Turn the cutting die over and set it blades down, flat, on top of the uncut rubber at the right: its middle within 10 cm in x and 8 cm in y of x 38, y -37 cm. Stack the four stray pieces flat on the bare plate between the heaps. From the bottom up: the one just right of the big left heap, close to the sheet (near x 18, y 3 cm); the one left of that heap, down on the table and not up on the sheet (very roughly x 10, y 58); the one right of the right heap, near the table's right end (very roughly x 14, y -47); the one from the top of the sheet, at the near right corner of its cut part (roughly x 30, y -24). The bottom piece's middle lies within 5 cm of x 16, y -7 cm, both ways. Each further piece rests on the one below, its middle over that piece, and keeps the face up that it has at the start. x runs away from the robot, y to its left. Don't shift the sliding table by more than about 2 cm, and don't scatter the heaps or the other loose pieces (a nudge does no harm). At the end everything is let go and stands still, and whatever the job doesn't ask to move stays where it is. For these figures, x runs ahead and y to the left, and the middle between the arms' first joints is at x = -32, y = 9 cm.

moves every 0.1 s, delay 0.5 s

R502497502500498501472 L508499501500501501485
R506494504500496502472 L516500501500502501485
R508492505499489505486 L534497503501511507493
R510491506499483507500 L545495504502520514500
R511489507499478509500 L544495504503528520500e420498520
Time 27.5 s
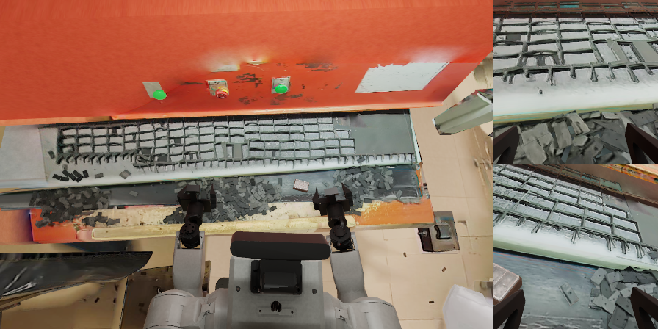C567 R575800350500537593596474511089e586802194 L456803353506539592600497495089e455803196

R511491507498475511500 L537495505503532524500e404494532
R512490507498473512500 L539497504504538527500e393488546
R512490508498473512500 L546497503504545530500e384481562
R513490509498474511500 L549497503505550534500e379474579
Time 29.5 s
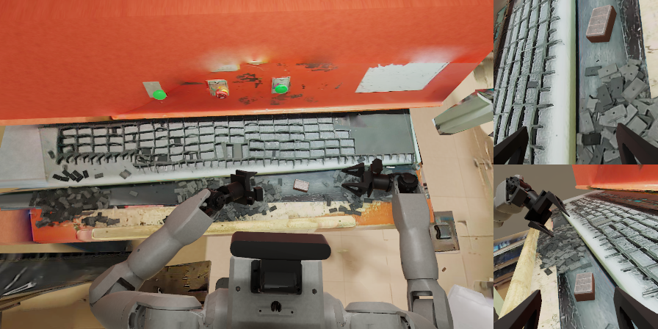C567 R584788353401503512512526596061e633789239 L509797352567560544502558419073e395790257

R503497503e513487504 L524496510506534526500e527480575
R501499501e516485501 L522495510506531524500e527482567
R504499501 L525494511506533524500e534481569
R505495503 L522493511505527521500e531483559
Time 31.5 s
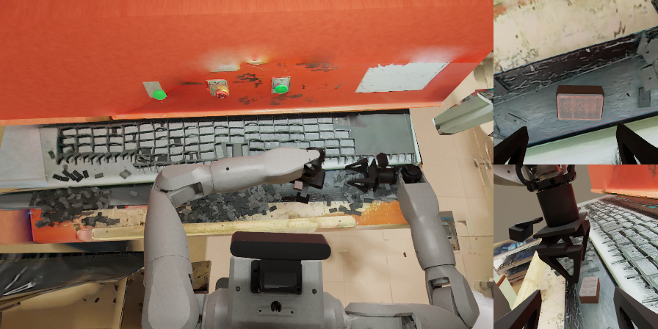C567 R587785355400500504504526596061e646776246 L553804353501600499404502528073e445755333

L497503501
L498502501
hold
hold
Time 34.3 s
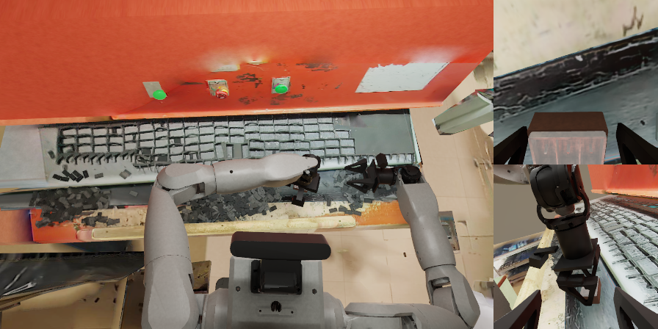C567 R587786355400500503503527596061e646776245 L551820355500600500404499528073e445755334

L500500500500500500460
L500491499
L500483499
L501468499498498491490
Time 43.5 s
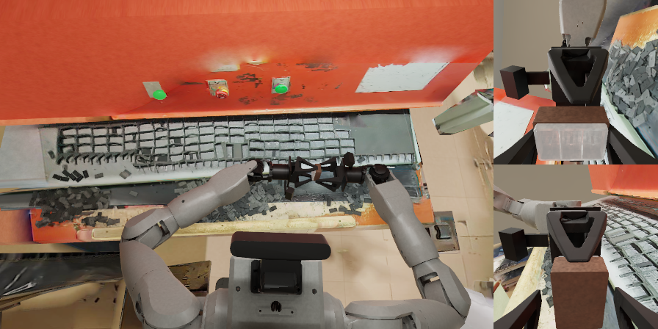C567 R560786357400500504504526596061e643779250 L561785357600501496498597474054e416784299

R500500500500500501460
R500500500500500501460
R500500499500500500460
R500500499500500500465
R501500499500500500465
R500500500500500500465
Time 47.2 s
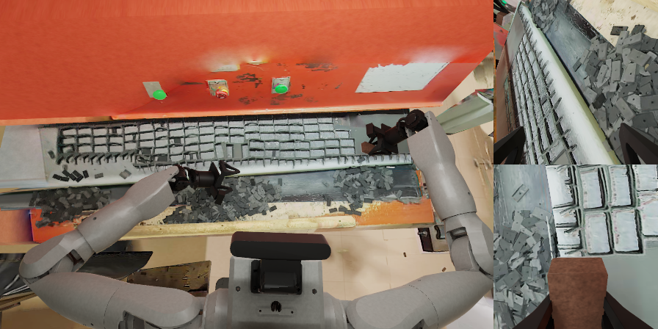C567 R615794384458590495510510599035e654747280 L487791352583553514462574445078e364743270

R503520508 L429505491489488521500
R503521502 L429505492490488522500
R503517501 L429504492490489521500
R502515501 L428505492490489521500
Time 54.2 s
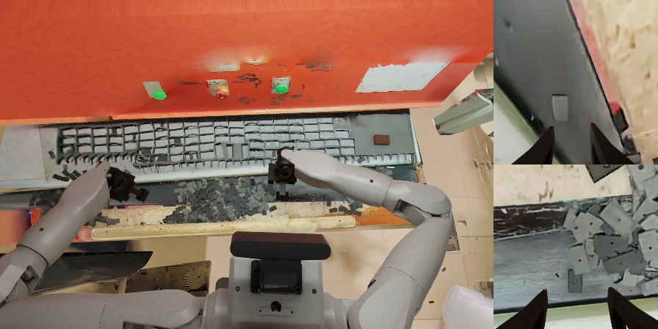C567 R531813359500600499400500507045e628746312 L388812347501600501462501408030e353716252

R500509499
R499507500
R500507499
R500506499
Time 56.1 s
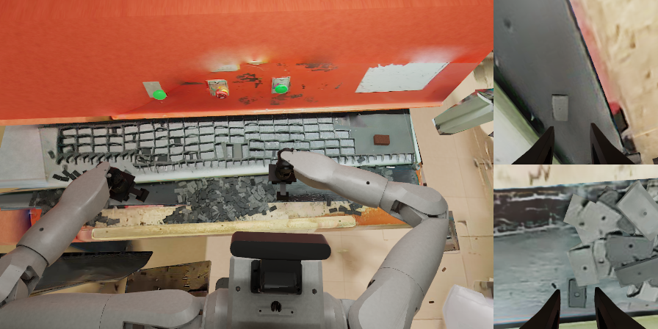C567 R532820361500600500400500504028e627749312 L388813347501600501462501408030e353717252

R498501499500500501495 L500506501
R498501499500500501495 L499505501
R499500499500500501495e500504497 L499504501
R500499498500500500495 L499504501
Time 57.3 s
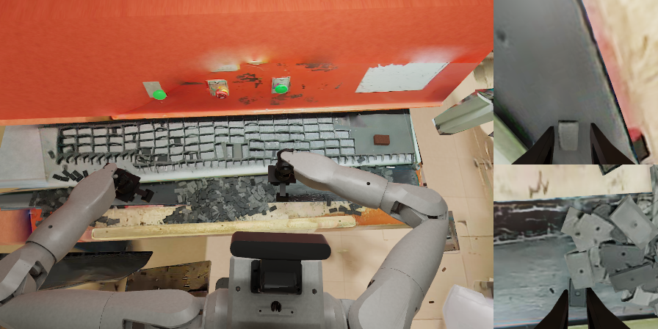C567 R532819359499600498400499504015e629749310 L390820348501600500461501408030e354722255

R522515494 L500502501
R511514496 L500502500
R506510498 L499503500
R505507499 L499503500
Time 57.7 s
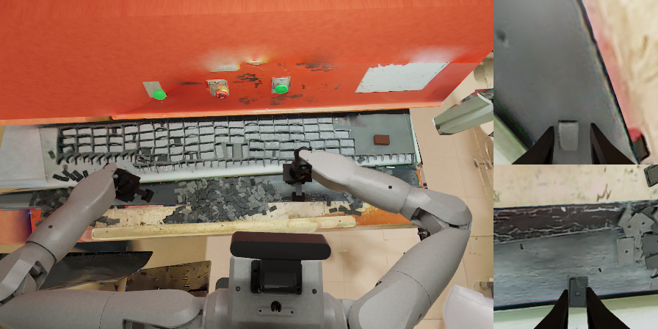C567 R546810357498600500400498504015e639743304 L390820348501600500461501408030e354722255

R504505501 L500502500
R504504501 L500502501
R503503500 L499502501
R503502500 L500502500
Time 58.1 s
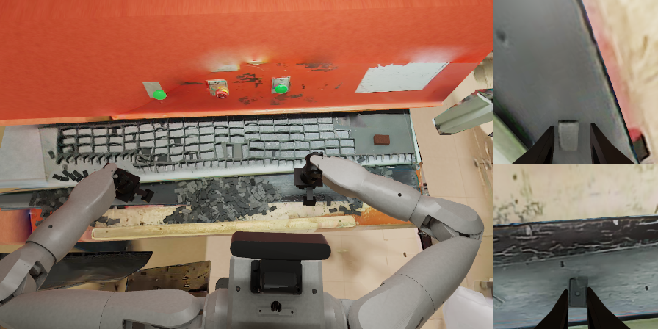C567 R554816355499600500400499504015e645743297 L390820348501600500461501408030e354722255

R502501500 L500503500
R502499501 L499503500
R502499501 L500502500
R502498501 L500502501
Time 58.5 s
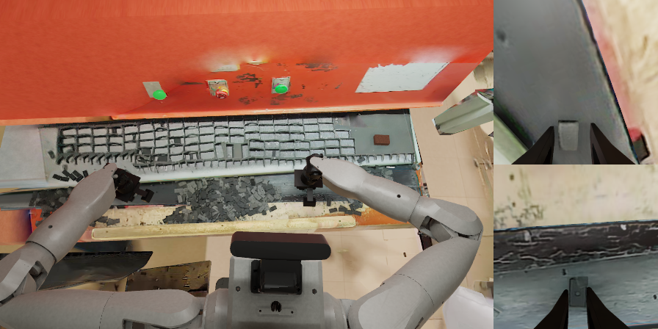C567 R555819355499600500400499504015e645744297 L390820348501600500461501408030e354722255

R502498500 L500503500
R502498501 L499502500
L499502501
L500502500
L500503500
L499502501
L499502500
L500502500
L500503501
R500498499500500500515 L499502500500500500495
R500496499500500500515 L499502500500500500495
R500491500500500500509 L500502500500500500495
R500486500 L500502501501500500495
R506468501 L500502501501500500495
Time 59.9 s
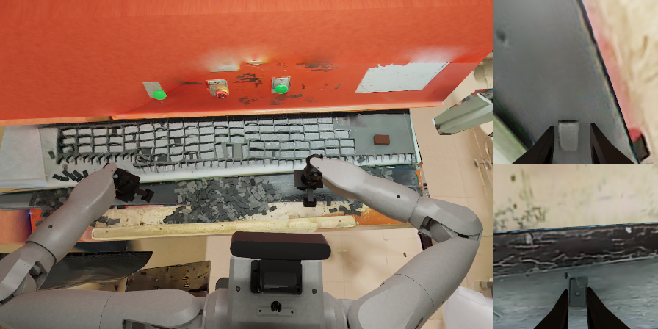C567 R555820355499600499400499504015e645744297 L390820348501600500461501408030e354722255

R512454502501502500500 L500502502501500500495
R532458503502506500500 L500502502501500500495
R548471502502508500500 L501502502501500500495
R567489498500512499500 L501502503501499500495
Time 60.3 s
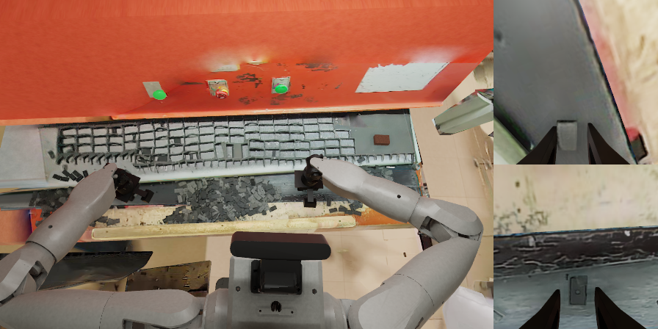C567 R555818354500600498400500504029e645743296 L390820348501600499461500408024e354722255

R575500495499514499500 L501502503502499500495
R578501495500515500500 L501495503502500499495
R580502494500516500500e529486445 L501487502502500499495
R584501495500516500500e525486446 L505468498500501500495
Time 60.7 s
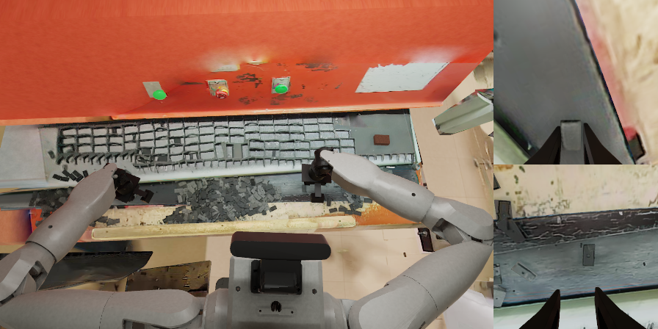C567 R562803354499600500400499507029e651736292 L389820348500600499461499408018e354722255

R585503493499516499500 L507452495500502501507
R584504491498516499500 L522453502502503500500
R580502493499516500500 L534464503502504500500
R575504495500514500500 L555483502500510500500
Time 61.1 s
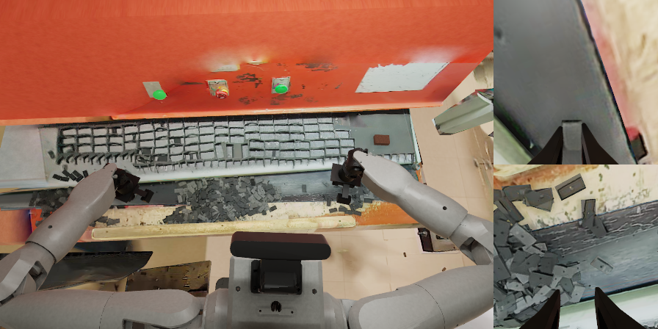C567 R588801352499600500403499524029e662729275 L390820348501600500462500407015e354721255

R572507494500512499500 L569494503500514499500
R552518495500508499500 L576499506501517498500
R535529496499504500500 L576498506500518498500
R514530496 L574497506500518499500
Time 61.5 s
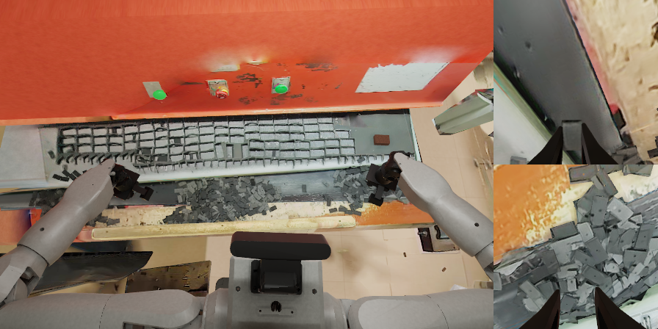C567 R619801350499600500410500544029e669723257 L395805347500600501460500409015e353717253

R501523498 L575496507501519499500e523549538
R497511500 L577497506501520499500e528550541
R498504501 L580499504500520498500e533548545
L585500502499522499500e539545551
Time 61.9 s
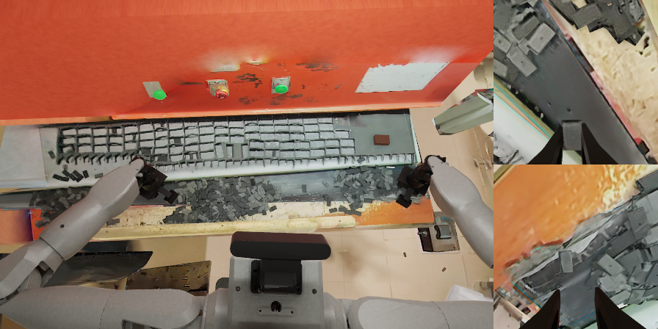C567 R645805348500600501418500557029e671719247 L420804346500600499443499418015e356727261

L590496505500523499500e545540558
L594493509502524499500e551535563
L597492509502525499500e557529567
L601493508501526499500e563524570
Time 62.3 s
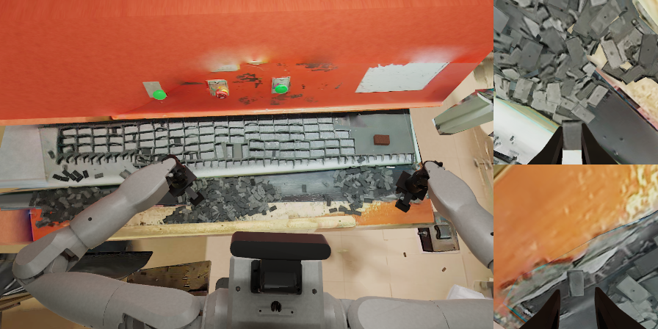C567 R645813346499600499417500556029e671721248 L444803347499600500426500432015e365742275

L604493509501527499500e569518573
L607492510502528499500e575512574
L611492510502529500500e582505575
L615492509502529500500e588500575
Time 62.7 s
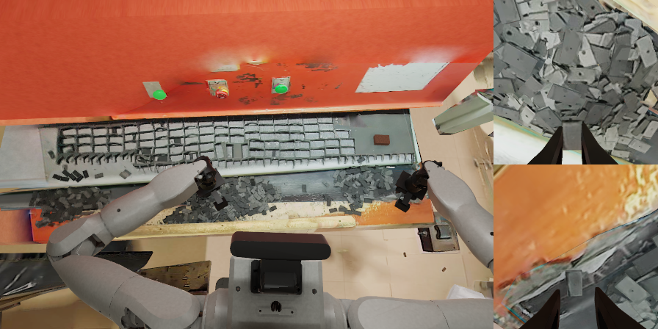C567 R645814346499600499417500556029e671721248 L469804346500600499413499450015e377754289

L618492509502529500500e595494574
L620494509502526500500e600489570
L623496509502524500500e605485567
L613502510502519501500e599482558
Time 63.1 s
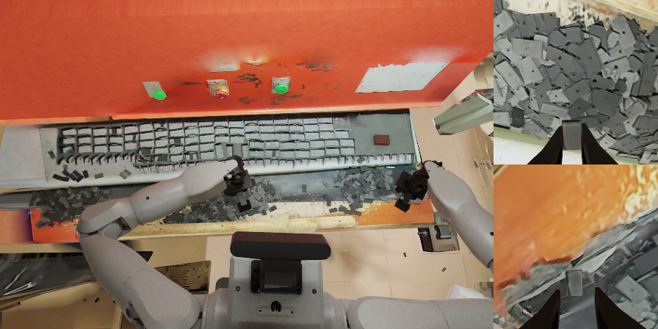C567 R645814346499600499417500556029e671721248 L493804346501600498405500470015e393759305

L604507511502515501500e593480551
L587511511501511501500e579478542
L571512511501508501500e566478533
L551511511502505501500e548479525
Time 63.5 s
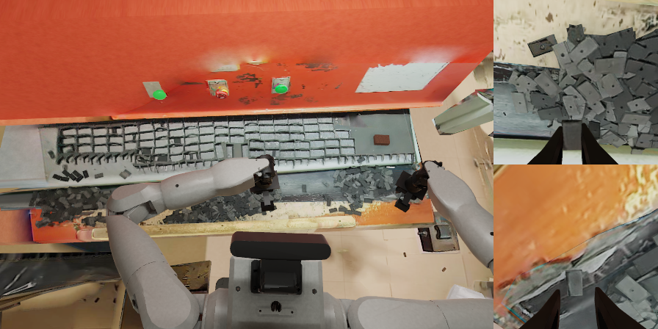C567 R645814346499600499417500556029e671721248 L517804347501600499401501489015e412760319

L532507510502503500500e531483516
L513500507
L501499508
L498501505
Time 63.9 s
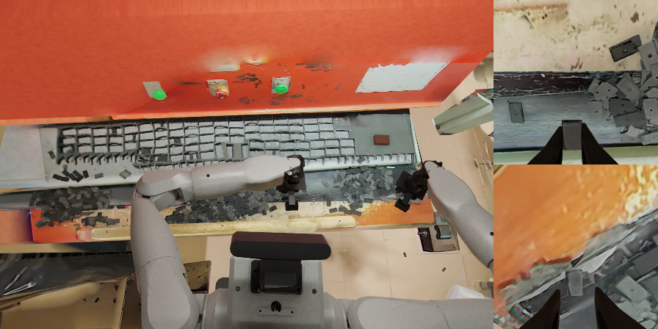C567 R645814346499600499417500556029e671721248 L540808348500600498400500501015e432756330

L499499503
L499498502e500494503
L499498501
L499497502
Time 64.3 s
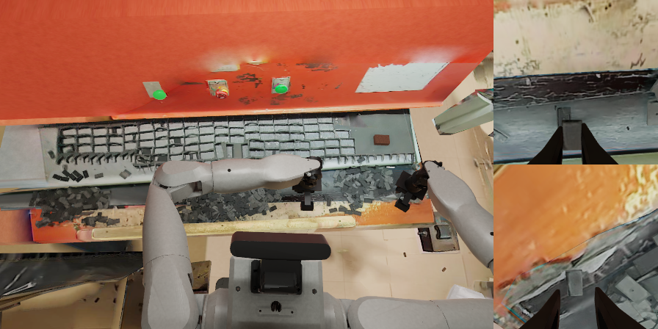C567 R645814346499600499417500556029e671721248 L552811350501600500400501505015e444752335

L499496502
L500497501
hold
hold
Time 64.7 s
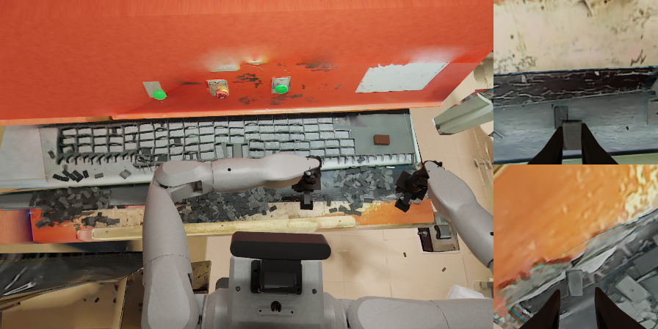C567 R645814346499600499417500556029e671721248 L551813350500600500400500505015e444751335

hold
hold
hold
R503505502500499499500 L502506501500500500505
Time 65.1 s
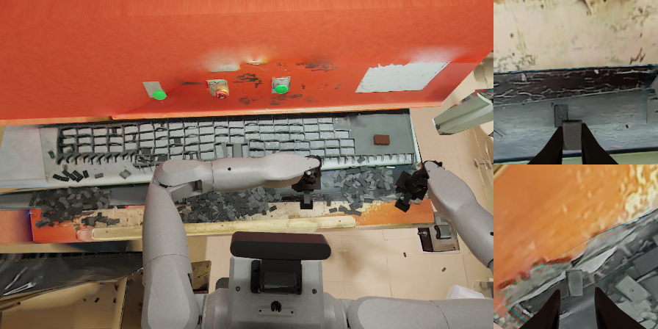C567 R645814346499600499417500556029e671721248 L551812351501600500400501505015e444751336

R505510504 L505512502
R505513504500498500500 L507516501
R501514503500497501500 L508517499
R500513500 L506516498
R500511499 L505513499
R499507500 L504509500
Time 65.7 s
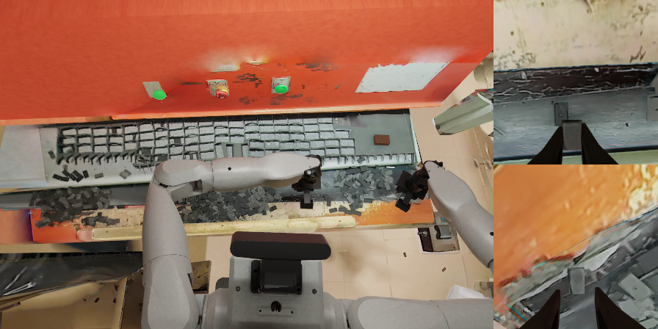C567 R647814347500600500417500556029e671721248 L552812352500600500400500504015e445751336

R499506500 L504508500
R499505500 L502505499
R499505499 L501503498
R499505500 L500502498
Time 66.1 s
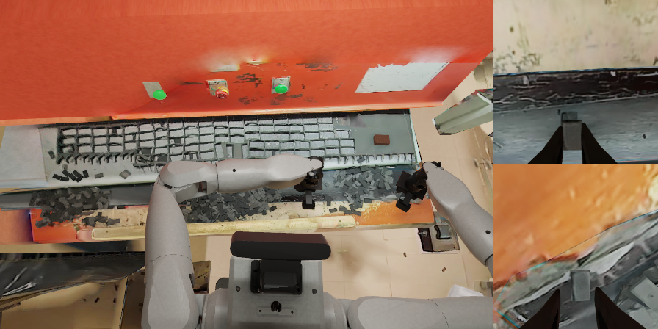C567 R648819348500600500416500554029e671723250 L554817352500600500400500504015e447752335

R499505500 L500503499e501506497
R499505500 L500503499e501506497
R499505499 L500502497
R499505499 L500500500
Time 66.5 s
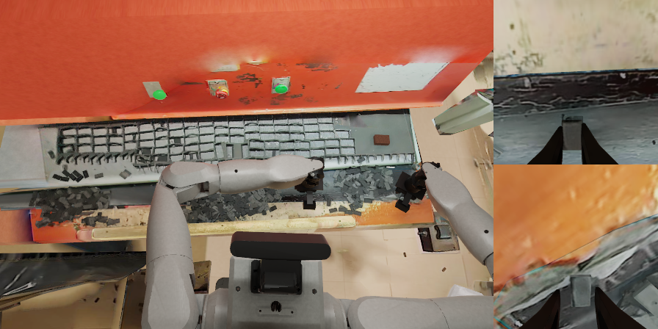C567 R648820348499600500416500554029e670723250 L555819353500600500400500504015e449753335

R499505499
R499505499
R499505499
R499505500
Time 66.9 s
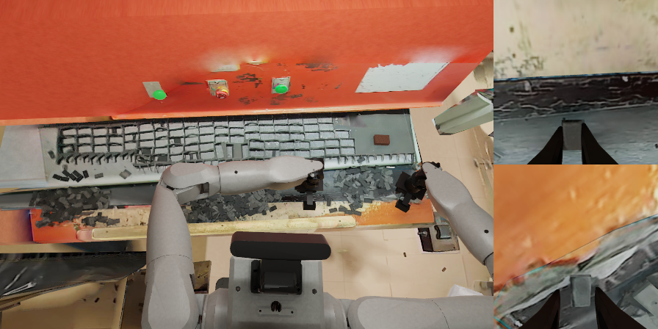C567 R648820348499600500415500553029e670723250 L555820352501600500400501504015e449755334

R499505499
R499505499
R499505500
R499505500
R500503499500500500495 L500500500500500500514
R500501499500500500495 L500500500500500500511
R500502499500500500495 L500492500500500500506
R499502499500500500495 L500484500
R499502499500500500495 L494467501500498500500
R498502500500500500495 L489454501
R498502500500500501495 L470457503502494499500
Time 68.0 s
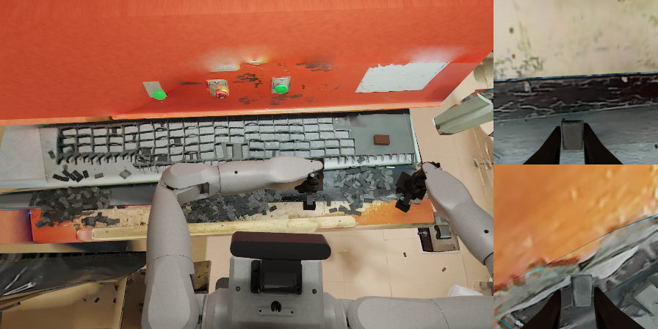C567 R649820348500600500415500553026e670723250 L555820352501600500400501505022e449755334

R497502500500500501495 L453468503502490500500e451472501
R497502500500500501495 L434482500500487501500e437474493
R497502500500500501495 L426488500501486501500
R497493500500500501495 L424486501501484500500e427482476
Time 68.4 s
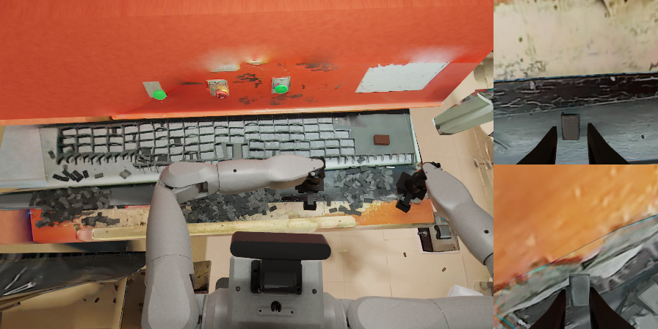C567 R649820348500600500415500553019e670723250 L554813350500600498400500504025e446752335

R497485500500500500507 L418487496500484500500e424480470
R494467500500499500500 L418486496501485500500e425478465
R491452501500497499500 L416485497501486500500e425477460
R475454506501494499500 L430488497501489500500e439480465
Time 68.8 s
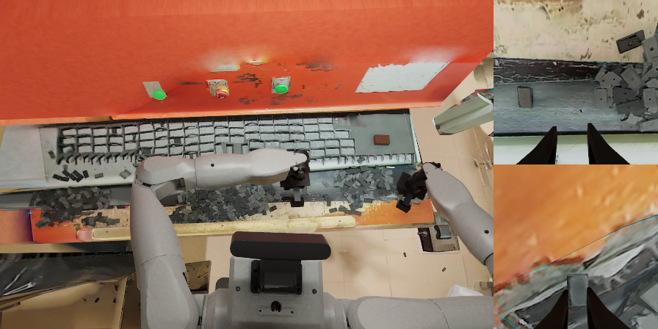C567 R649820348500600500415500553015e671723250 L537802351499600499400499492025e430744335

R459467506502491500500 L444490497501492500500e452483470
R438485504501487501500 L465493498501496500500e470487481
R428496502500485500500 L487496500
R425498504500484500500 L502498500
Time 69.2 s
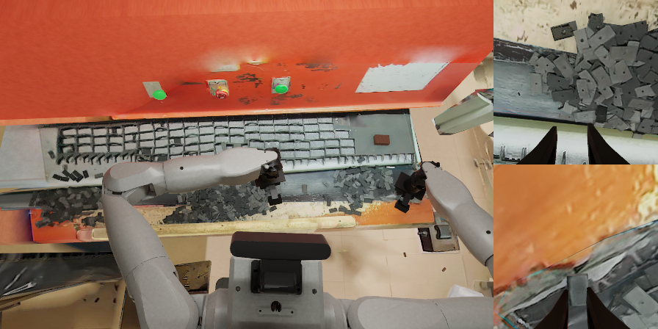C567 R646815347499600498415501553015e671722250 L515798351500600499402499478025e410739328

R424498504500484500500 L504499500
R426497505500485500500
R426497505500484500500e479528541
R426497505501485500500e474530543
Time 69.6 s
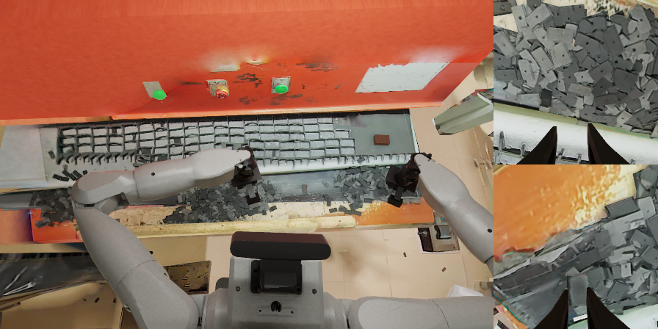C567 R629803349500600500409500542015e670722253 L497796351499600500405499469025e394734320

R423501502500485500500
R430508499499488500500
R439509501500492500500e470521538
R457510503501496500500
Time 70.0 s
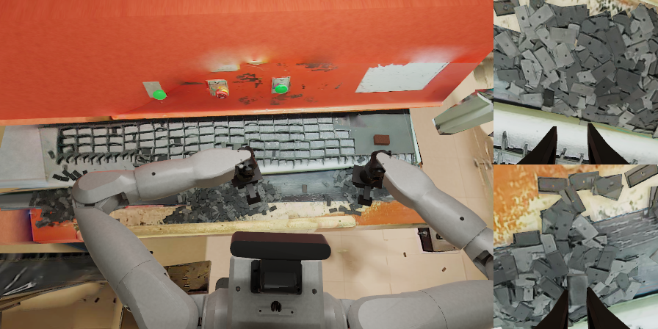C567 R600803352500600499402500522015e665729268 L498796351499600500405500470025e394734320

R472511502
R487510503
R492510501
R495507501
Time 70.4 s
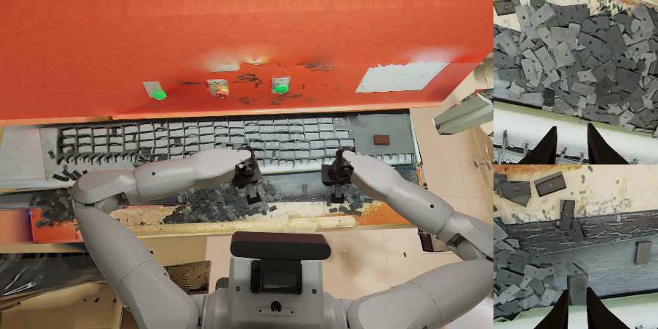C567 R573804354499600499400499506015e656739283 L498795351500600500405500470025e394734320

R497505501e497497506
R499502501e498495505
R502497504
R503493507
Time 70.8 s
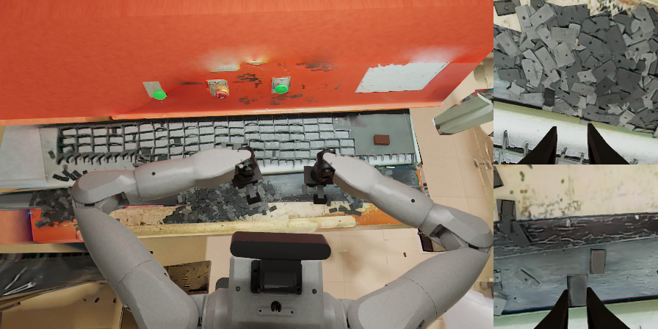C567 R561809354499600500400499503015e649744290 L498795351500600500405500470025e394734320

R503495505
R503497503
R503497502
R502498502
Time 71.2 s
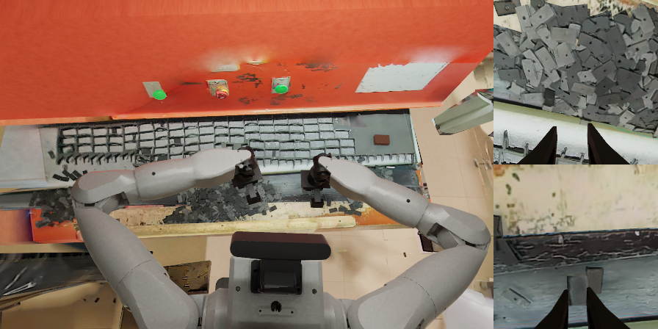C567 R560813352499600498400499503015e648745292 L498795351500600500405500470025e394734320

R501498502
hold
hold
hold
hold
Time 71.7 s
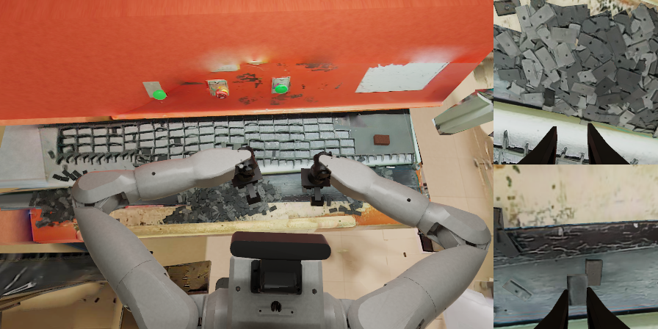C567 R560812354499600499400499503015e648744292 L498795351500600500405500470025e394734320

R497506500500500500505
R494512501
R491515500
R488517498
R490516497
R493513498
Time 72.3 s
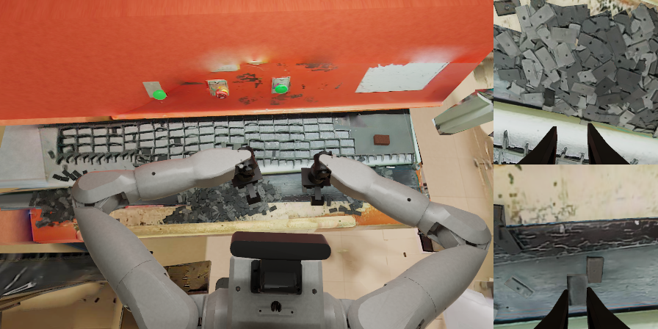C567 R560811354500600500400500504015e648744292 L498795351500600500405500470025e394734320

R495509499
R495508499
R496506498
R498504497
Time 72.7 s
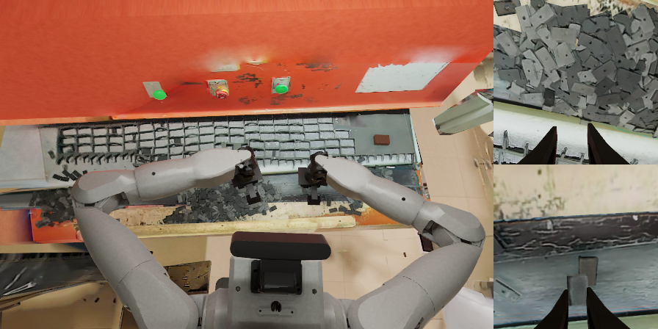C567 R558815356500600501400500504015e646746294 L498795351500600500405500470025e394734320

R499503498
R499502498
R500502498
R499502498
